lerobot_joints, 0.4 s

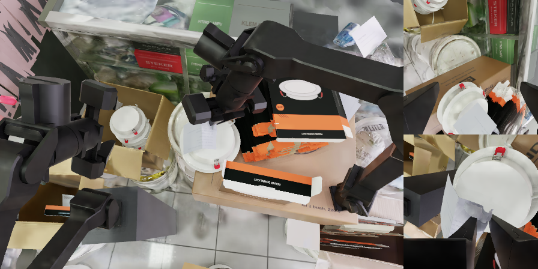R joints 53 102 90 -66 -18 37, 184 21 148, -13 34 -93, 27 -89 -36, 11. L joints -16 39 50 -65 5 -83, 174 241 193, 55 -26 -79, 72 -33 61, 86. Camera -53 57 684, 36 -1 -93, -7 -100 -2
{"right_j1.pos": 52.8, "right_j2.pos": 102.4, "right_j3.pos": 89.6, "right_j4.pos": -65.6, "right_j5.pos": -18.1, "right_j6.pos": 37.3, "right_grip.pos": 12, "left_j1.pos": -16.4, "left_j2.pos": 38.9, "left_j3.pos": 50.5, "left_j4.pos": -64.6, "left_j5.pos": 5.4, "left_j6.pos": -83.1, "left_grip.pos": 100}

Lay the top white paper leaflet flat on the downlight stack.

{"right_j1.pos": 52.3, "right_j2.pos": 102.6, "right_j3.pos": 87.5, "right_j4.pos": -65.2, "right_j5.pos": -15.8, "right_j6.pos": 36.3, "right_grip.pos": 0, "left_j1.pos": -16.4, "left_j2.pos": 38.9, "left_j3.pos": 50.5, "left_j4.pos": -64.6, "left_j5.pos": 5.4, "left_j6.pos": -83.1, "left_grip.pos": 100}
